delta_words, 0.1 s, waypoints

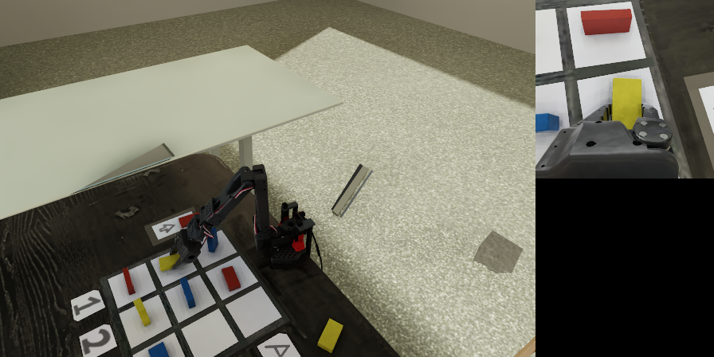R -221 687 521, -56 82 -11, -33 -10 94, 30. Camera 703, 0 64 77, 100 0 0

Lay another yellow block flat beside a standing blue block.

R right 3 down 4 near 2 cw 1 close 29
